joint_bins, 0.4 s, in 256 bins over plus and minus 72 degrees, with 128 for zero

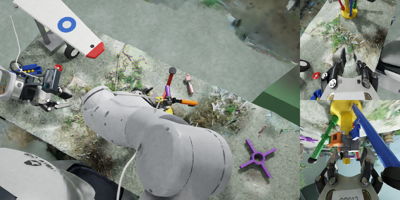R joints -148 92 130 -107 -39 -39 53, 442 -85 136, 56 -26 -79, 43 90 1, 70. L joints 154 27 -103 -123 26 -2 17, 316 165 111, 36 -73 -58, -90 -44 0, 22. Camera 176 -213 956, 30 17 -94, 48 -88 0

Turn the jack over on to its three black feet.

126 129 125 131 125 130 124 139 128 128 128 128 128 128 128 45
